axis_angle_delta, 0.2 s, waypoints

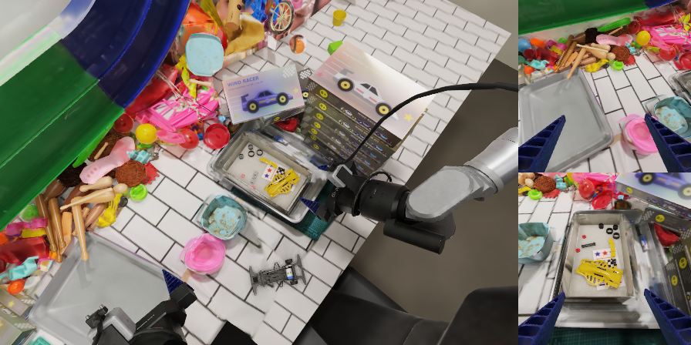R 337 -216 109, 80 13 -59, 16 -99 0, 103. L 444 218 240, 82 -12 -56, -16 -99 -3, 103. Camera 310 38 771, 22 -26 -94, -76 -66 1

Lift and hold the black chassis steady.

right position: 0.0 -0.1 0.0; rotation: -0.14 0.15 -0.98 0.1
left position: 0.0 -0.2 0.0
